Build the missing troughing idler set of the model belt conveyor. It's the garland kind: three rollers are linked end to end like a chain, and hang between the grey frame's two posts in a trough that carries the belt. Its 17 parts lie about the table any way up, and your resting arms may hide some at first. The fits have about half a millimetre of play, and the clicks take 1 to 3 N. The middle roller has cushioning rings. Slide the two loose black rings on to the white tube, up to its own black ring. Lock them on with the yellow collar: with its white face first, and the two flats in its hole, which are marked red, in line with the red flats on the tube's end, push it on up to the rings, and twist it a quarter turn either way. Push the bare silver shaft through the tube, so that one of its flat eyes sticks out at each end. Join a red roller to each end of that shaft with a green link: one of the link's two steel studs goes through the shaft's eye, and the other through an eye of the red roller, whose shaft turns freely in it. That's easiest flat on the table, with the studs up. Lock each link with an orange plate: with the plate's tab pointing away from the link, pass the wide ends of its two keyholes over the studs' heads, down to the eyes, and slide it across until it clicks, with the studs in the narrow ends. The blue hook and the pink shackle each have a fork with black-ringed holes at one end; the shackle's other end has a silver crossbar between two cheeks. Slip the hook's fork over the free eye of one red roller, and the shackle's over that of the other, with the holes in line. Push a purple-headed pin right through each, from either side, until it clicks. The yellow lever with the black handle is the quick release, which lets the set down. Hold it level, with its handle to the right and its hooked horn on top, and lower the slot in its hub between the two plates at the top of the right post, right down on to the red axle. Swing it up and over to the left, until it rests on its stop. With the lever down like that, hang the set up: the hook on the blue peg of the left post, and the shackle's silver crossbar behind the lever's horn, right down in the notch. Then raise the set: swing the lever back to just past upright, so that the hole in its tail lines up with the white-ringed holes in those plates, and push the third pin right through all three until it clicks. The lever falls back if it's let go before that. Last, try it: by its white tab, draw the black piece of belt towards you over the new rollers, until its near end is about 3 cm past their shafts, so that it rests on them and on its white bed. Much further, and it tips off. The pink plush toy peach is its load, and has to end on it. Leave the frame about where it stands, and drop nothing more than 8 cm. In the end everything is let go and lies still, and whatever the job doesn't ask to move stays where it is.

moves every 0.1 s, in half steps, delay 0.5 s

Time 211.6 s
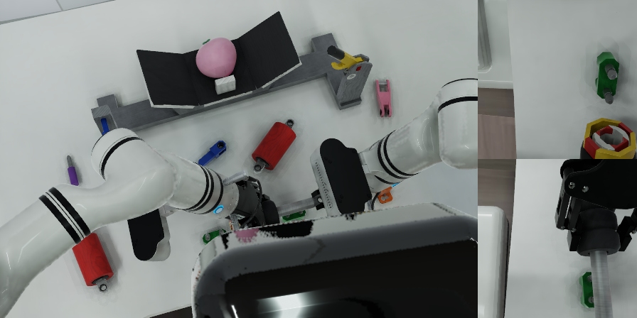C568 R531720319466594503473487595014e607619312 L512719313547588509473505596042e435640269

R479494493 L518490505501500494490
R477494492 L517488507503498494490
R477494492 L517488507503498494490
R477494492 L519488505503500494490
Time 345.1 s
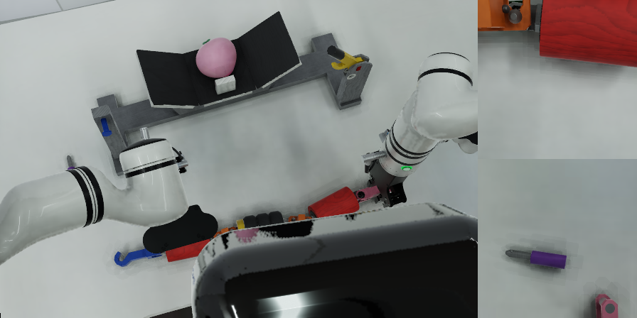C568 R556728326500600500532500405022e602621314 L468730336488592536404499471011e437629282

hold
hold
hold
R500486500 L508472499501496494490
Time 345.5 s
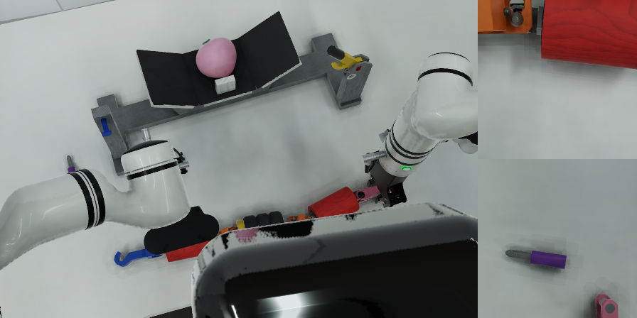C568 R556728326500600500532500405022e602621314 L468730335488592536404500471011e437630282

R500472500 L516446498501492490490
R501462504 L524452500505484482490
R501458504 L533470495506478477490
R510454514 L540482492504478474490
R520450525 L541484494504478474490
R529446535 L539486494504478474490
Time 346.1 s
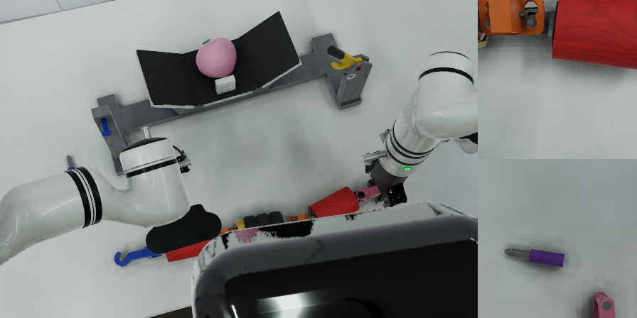C568 R556726325500600500532500405022e603620315 L471725335491593536405504468011e435629281

R531442537 L540488492502482476490e496526471
R526454530 L529492494501486482490
R528458532 L529492492501484482490
R533456537 L535490493499484480490
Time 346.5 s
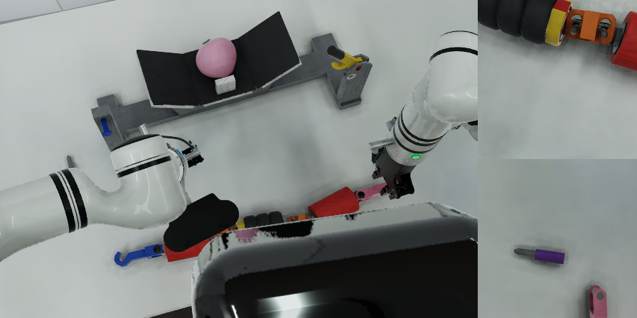C568 R557716327500600499532500405022e605614316 L479720334502592539415522453011e432630278

R531460537 L531492495499488482490
R516480517 L535490493499484478490
R501494504 L546488493498478473490
L550488491496478471490
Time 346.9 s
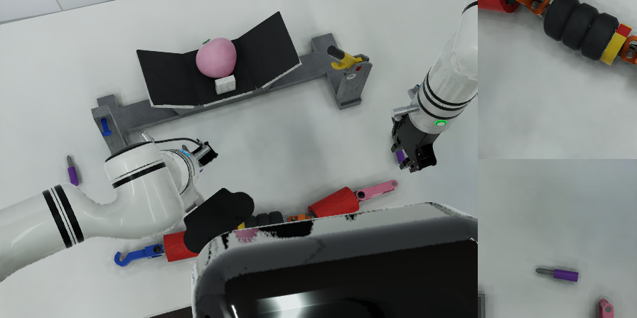C568 R563707334500600499533499405022e609606316 L486717333511590541426535443011e431634274

Re502508498 L550488491496480471490
Re502508498 L548488493496478471490
L550488493495478469490
L550490491493480469490
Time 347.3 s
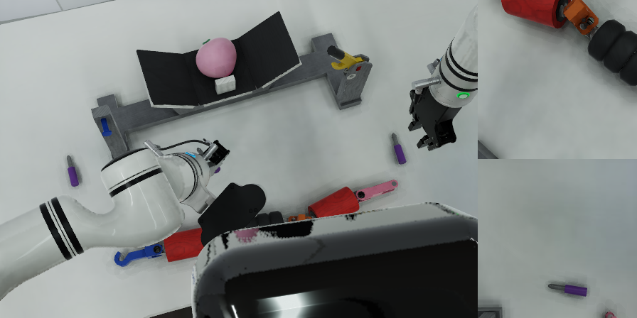C568 R567702338500600500532500405022e611602315 L494715332521588542441546433011e432638270

L550492489492480471490
L550492489490480470490
L550492493490482470490
L550492493488482470490
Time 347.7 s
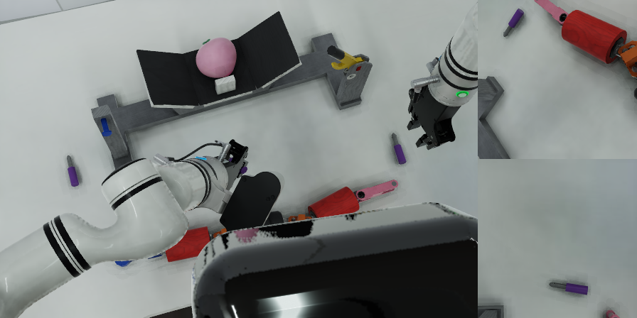C568 R567701338500600500532500405022e611602315 L504712330533584544463554424011e434643264

L550492491489480468490
L550494491487482468490
L548496491486482470490e507506491
L550494493486482470490e507504497
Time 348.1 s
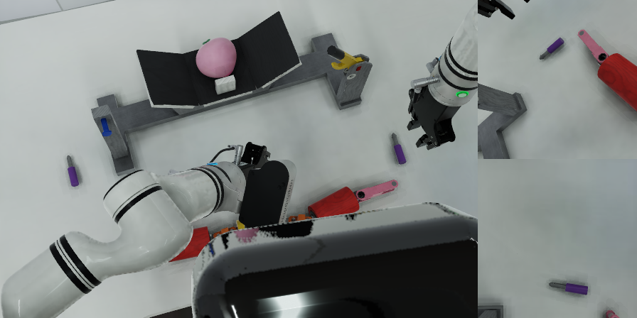C568 R567702338500600500532500405022e611603315 L514711329544578544486554417011e437647258

L548496491486486472490
L548496491484486471490
L550494491482486469490
L550496493482486469490
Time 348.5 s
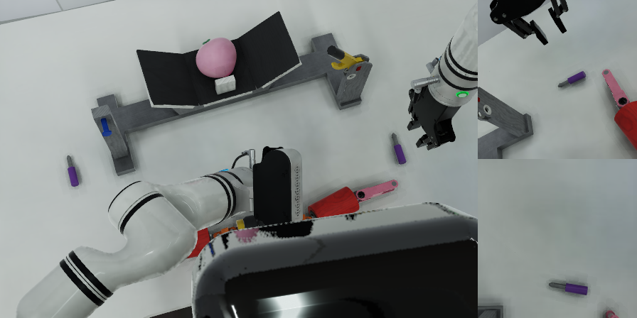C568 R567702338500600500532500405022e611603315 L525709327555571544511546412011e441650254

L550498493482486471490
L548498491480486471490e501496518
L544496492484490473490e494490527
L524498500492494485490
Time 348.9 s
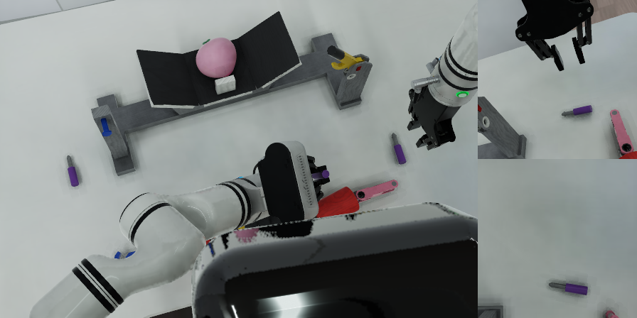C568 R567702338500600500532500405022e611603315 L535709325565563542528531409011e443652253

L518504499492494487490
L521506497492496487490e496490528
L516506500491496491490e495486534
L510504503495496493490
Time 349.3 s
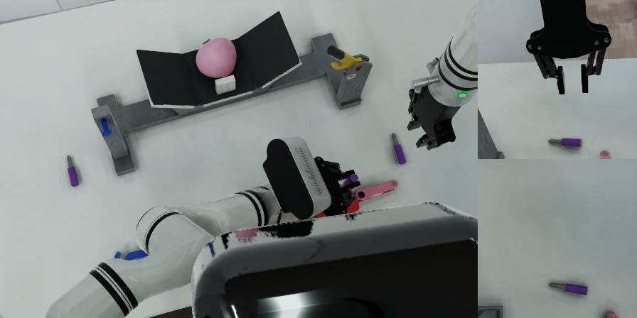C568 R567702338500600500532500405022e611603315 L545708324574554540541512410011e445652255

L508504501497498493490
L502508500
L497508504
L498510502
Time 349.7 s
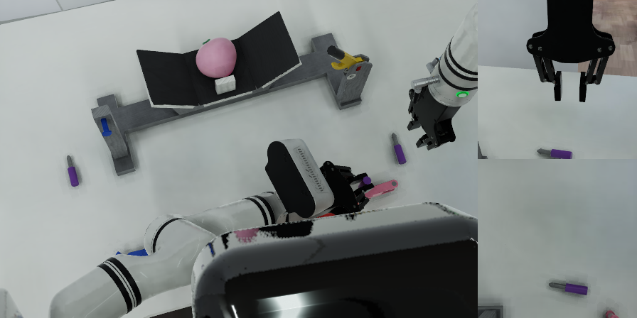C568 R567702338500600500532500405022e611603315 L549710323577550540545502411011e445650259

L500510502e499488522
L502506500e497488522
L497502504
L495502503
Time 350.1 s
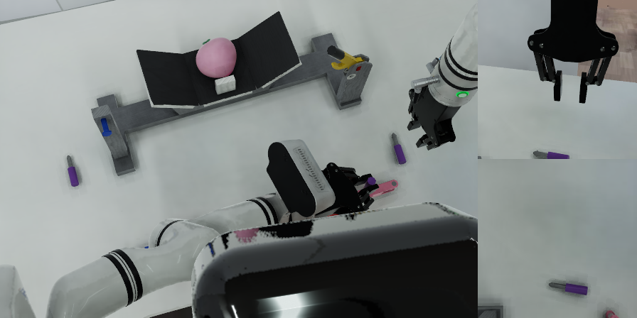C568 R567702338500600500532500405022e611603315 L550711323578549540545500411011e445648263

L496502501
hold
L496502501e497494510
L496504501e497494510
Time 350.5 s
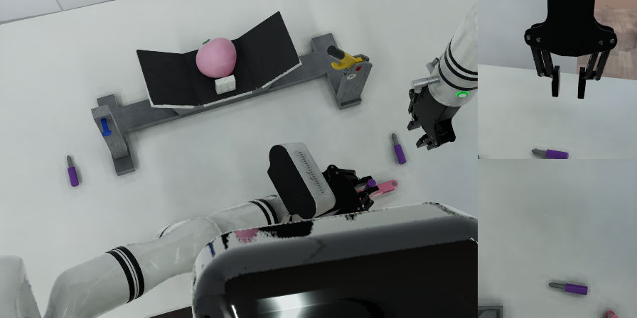C568 R567702338500600500532500405022e611603315 L550712323578548540545500411011e445647265

L493508503
L495510503
L500510500
L503508496
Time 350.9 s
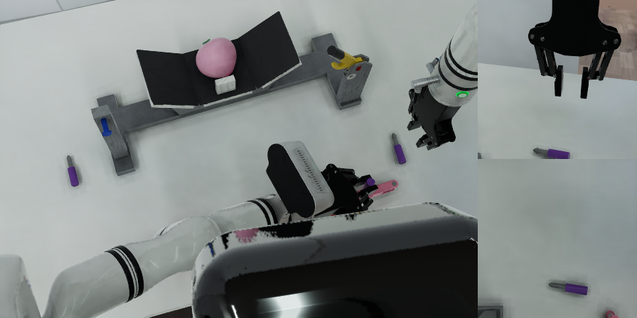C568 R567702338500600500532500405022e611603315 L550712323578548539545501411011e445647265

L500510498
L500512500e514516476
L500512498e514514476
L501514494
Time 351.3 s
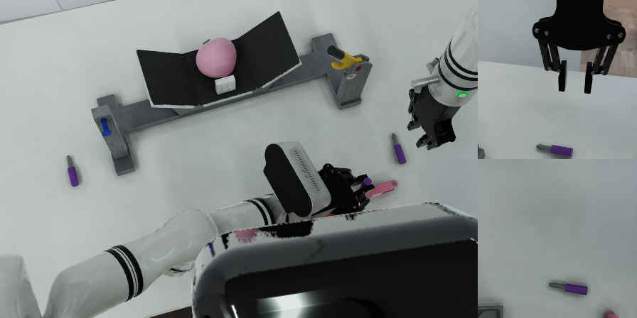C568 R567702338500600500532500405022e611603315 L549714324578549540546500411011e446648264

L501512496
L500512498
L500508498
L500508498
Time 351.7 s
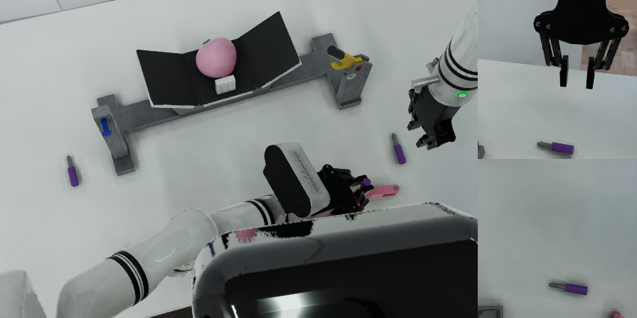C568 R567702338500600500532500405022e611603315 L549716324578549540546500411011e448650261

L500510498
L500510498
L500508498
L500508498
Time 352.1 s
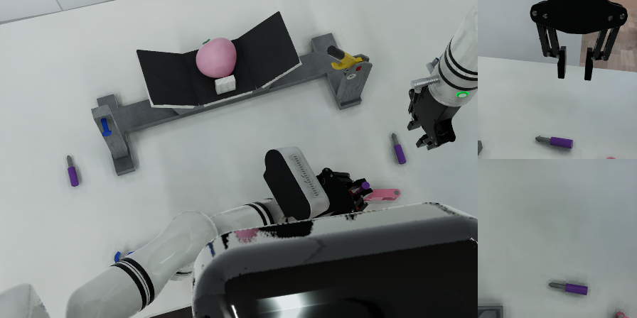C568 R567702338500600500532500405022e611603315 L549718324578549540546500411011e451652259

L500504498
L501504496e495498505
L500504498
L496504501
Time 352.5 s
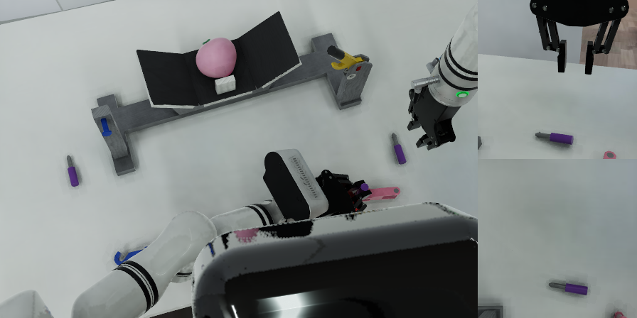C568 R567702338500600500532500405022e611603315 L549720324578549540545500411011e452652258

L494504501
L494504501
L496504501
L496504501
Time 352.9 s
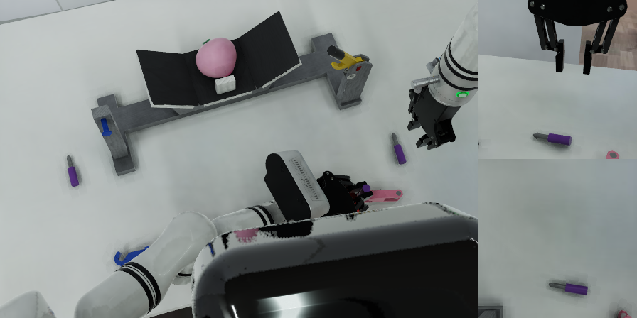C568 R567702338500600500532500405022e611603315 L550720323578548539545499411011e453652258

L496504501
L496504501
L496504501
L496504499
L496504499
L496504499
L496504499
L496504499
L498504498
L498504498
L498504498
L498504498
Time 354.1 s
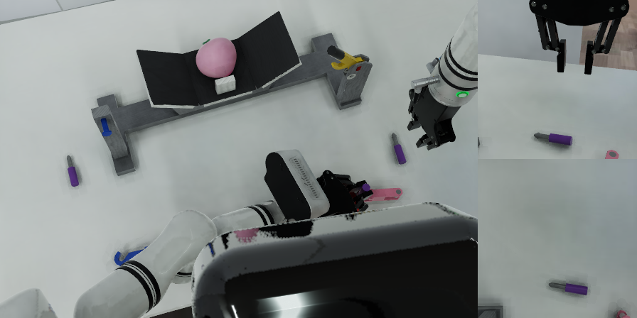C568 R567702338500600500532500405022e611603315 L550720324578548540546500411011e453652258

L498504498
L498504498
L498504498
L498504498500498502514
L496504497500498502511
L471488492500498502508
L449468488500496502500
L456482495
L457488528499486506506
L459480544495474503506
L463480545501482506500
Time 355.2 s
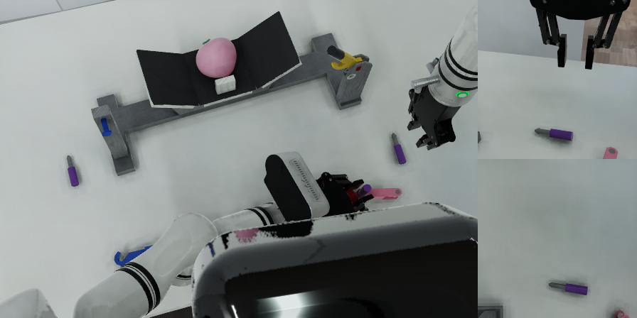C568 R567702338500600500532500405022e611603315 L548719322577549540547498412021e450651259

L463490529497478506500
L463490519495468505500
L446494510495468505500e484502485
L433496502495472503500e469518453
